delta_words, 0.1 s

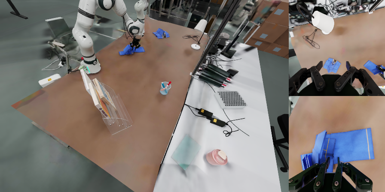R -64 828 1333, -20 98 8, 97 19 14, 32. L 530 384 1607, 3 100 4, -63 5 -78, 85. Camera 869, 7 81 58, 100 -9 0

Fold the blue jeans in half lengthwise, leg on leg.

R right 1 up 1 away 2 tipaway 0 close 1
